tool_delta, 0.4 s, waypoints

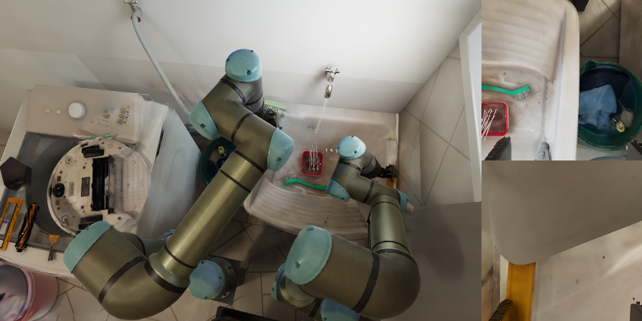R 418 1097 322, 54 84 -9, -83 54 14, 88. L -41 797 399, 1 100 0, -99 1 17, 87. Camera 1391, -9 93 36, 99 10 0

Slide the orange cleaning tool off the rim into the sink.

R493503501 L500500500500500500501
